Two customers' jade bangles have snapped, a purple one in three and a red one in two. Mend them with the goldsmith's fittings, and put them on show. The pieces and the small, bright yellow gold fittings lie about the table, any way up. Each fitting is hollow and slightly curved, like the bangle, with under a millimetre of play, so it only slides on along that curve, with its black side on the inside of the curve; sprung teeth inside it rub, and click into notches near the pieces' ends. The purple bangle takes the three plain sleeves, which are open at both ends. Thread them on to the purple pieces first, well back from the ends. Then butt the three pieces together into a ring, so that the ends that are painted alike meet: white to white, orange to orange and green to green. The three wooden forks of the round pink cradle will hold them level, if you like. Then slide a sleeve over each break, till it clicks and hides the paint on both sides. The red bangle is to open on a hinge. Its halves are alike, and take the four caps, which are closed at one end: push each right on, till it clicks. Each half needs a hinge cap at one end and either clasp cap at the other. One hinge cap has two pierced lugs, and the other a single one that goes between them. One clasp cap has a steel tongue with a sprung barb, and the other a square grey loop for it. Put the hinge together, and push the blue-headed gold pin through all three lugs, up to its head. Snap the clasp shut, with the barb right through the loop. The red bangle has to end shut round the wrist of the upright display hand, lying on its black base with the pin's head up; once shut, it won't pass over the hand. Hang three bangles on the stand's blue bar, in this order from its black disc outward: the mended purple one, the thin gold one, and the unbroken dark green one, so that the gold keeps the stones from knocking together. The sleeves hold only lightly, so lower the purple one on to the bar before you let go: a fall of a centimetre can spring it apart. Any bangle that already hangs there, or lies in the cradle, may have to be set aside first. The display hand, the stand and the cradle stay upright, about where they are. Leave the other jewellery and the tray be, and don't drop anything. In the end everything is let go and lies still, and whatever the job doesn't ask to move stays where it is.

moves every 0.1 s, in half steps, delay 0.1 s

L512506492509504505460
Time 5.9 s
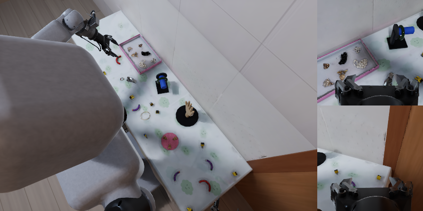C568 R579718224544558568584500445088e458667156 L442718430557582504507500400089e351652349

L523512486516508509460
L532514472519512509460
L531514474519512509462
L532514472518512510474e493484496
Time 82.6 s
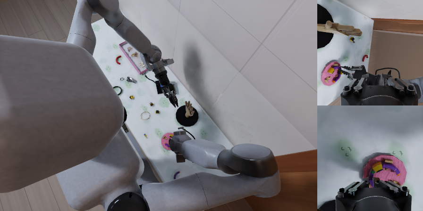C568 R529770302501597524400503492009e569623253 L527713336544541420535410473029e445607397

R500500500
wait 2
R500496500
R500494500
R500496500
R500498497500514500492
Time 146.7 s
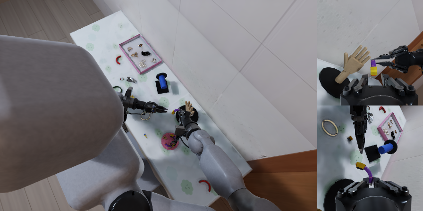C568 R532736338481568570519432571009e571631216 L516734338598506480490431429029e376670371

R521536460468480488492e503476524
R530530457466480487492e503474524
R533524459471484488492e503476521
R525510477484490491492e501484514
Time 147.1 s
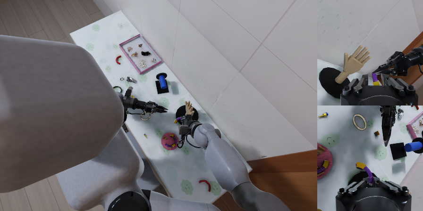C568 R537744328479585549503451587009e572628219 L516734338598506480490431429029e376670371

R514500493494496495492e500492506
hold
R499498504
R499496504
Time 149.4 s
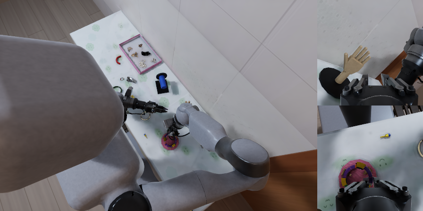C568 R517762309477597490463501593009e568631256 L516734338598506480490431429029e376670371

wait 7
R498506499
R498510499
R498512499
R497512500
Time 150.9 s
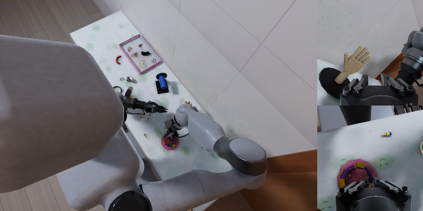C568 R516765309477597491463500593009e568633257 L516734338598506480490431429029e376670371

R498512499
R498510499
R500510500
R500512500
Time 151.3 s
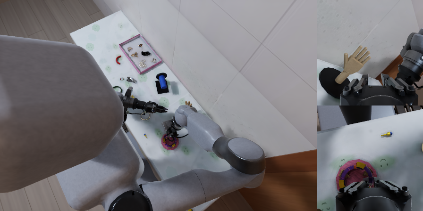C568 R516767309477597491463500593009e567634258 L516734338598506480490431429029e376670371

R500510500e496498510
R500508497e496496510
R504506498
R504508498
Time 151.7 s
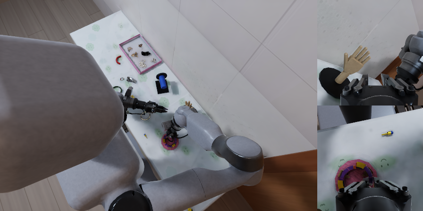C568 R516769308477597490463500593009e567635259 L516734338598506480490431429029e376670371

R503508500
R501508498
R501506498
R500506497
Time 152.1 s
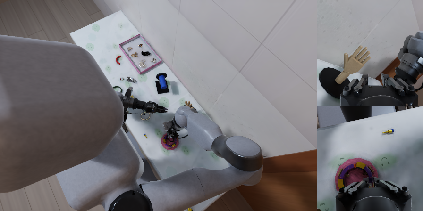C568 R517770308477597491463500593009e567635259 L516734338598506480490431429029e376670371

R498506499
R500506500
R500506500
R498506499
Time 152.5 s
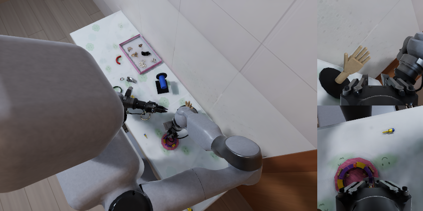C568 R517771308477597491463500593009e567636259 L516734338598506480490431429029e376670371

R498506499
R498506499
R500500500
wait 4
R500500500500500500514 L500500500500500500493
R500500500500500500508 L500500500500500500493
R500500500500500500505 L500500500500500500495
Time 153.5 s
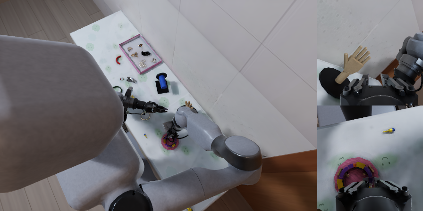C568 R517771308477597490463500593016e567636259 L516734338598506480490431429024e376670371

hold
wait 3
R502488501 L501508490510512501500
R506474502 L499514480520524501500
R510454506 L497516482524528503500
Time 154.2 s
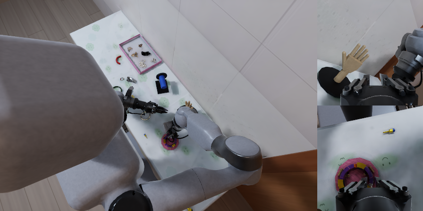C568 R517769308477597490463501593016e567634258 L516735336596508472484436425023e377670372

R512444508 L496518480524530503500
R507450501502506501500 L497518479524530503500
R502462494502512501500 L499518480524528503500
R499480486500518503500 L497516479524530503500
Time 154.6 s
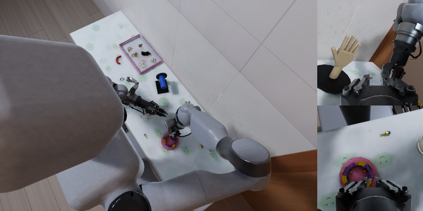C568 R519760308476597492468500595016e569629254 L515739331588516455468449420023e381669376

R498492487500520503500 L497516479524530503500
R499498486500520503500 L497516482526528501500
R496500486500520506500 L497516479523528501500
R496500486500520506500 L497516476523530501500
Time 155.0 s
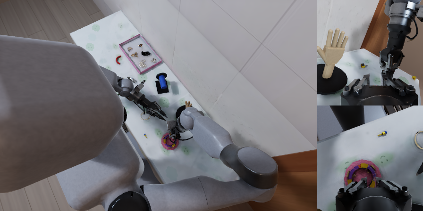C568 R519759305473596495482500598016e570629248 L514743327576527441451463421023e385669379

R498500487500520503500 L498516477524530503500
R495500488500520503500e505494476 L500514479524530503500
R496500486502520504500e504492474 L501510474523530501500
R500500482500520503500 L501510472521530500500
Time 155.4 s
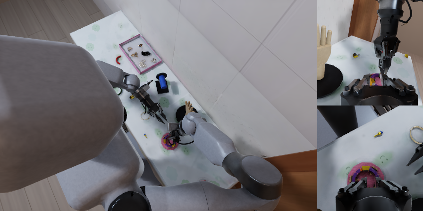C568 R518760303470595500497499600016e571629241 L514747322561541432435476428023e390670382

R502500483500522503500 L498512472521530500500
R497500485500520503500 L498512475523530501500
R497502482499520504500 L499510473523530501500
R496500483500520506500 L501510472524530500500
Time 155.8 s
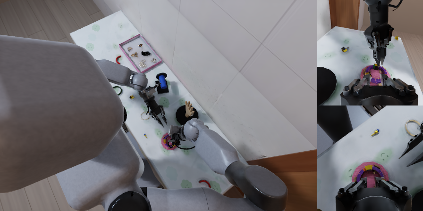C568 R519760300469595505512499599016e572629234 L513751318545553429421487440023e398672384

R497500485500520503500 L498512472523530501500
R497500485500520503500e500492476 L496510470523530501500
R495500485502520504500e500492476 L498510472523530501500
R503502481500522503500 L496510470523532501500
